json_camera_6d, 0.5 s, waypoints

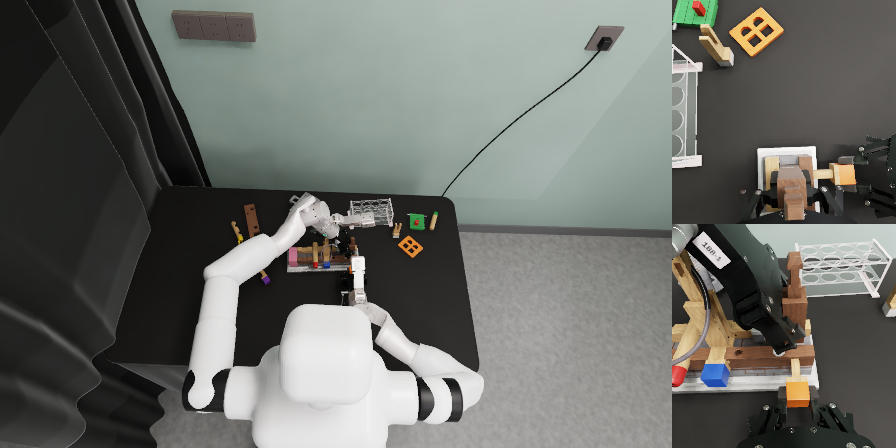R 58 167 1374, -6 -47 88, 100 -4 5, 22. L 51 84 1384, 48 44 76, 6 85 -53, 23. Camera 1309, 3 -53 -85
{"right": {"position": [0.058, 0.167, 1.374], "rotation": [-0.008, -0.883, -0.469, 0.998, -0.036, 0.050], "gripper": 0.022}, "left": {"position": [0.051, 0.084, 1.384], "rotation": [0.877, -0.298, -0.378, 0.058, 0.845, -0.531], "gripper": 0.023}}

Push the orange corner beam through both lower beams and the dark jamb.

{"right": {"position": [0.058, 0.160, 1.378], "rotation": [-0.006, -0.883, -0.470, 0.998, -0.033, 0.050], "gripper": 0.020}, "left": {"position": [0.051, 0.084, 1.384], "rotation": [0.877, -0.298, -0.376, 0.059, 0.844, -0.533], "gripper": 0.022}}
